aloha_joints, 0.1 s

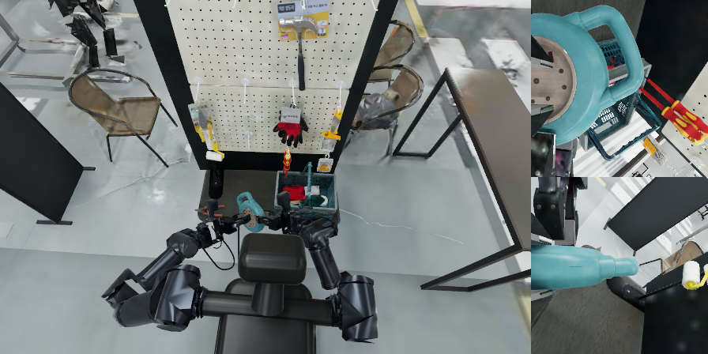R joints -5 -7 21 -118 -32 70 8, 408 48 237, 41 73 -55, 62 -66 -42, 43. L joints 8 49 -21 -115 78 24 -1, 406 120 221, 60 -69 -41, -38 -69 61, 36. Camera -101 -5 1374, 53 3 -85, 6 -100 0
[0.144, 0.852, -0.364, -2.010, 1.354, 0.424, -0.010, 0.34, -0.093, -0.124, 0.361, -2.067, -0.562, 1.224, 0.142, 0.40]

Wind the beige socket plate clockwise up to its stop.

[0.182, 0.759, -0.264, -1.919, 1.803, 0.490, 0.142, 0.34, -0.093, -0.124, 0.361, -2.067, -0.562, 1.224, 0.142, 0.00]
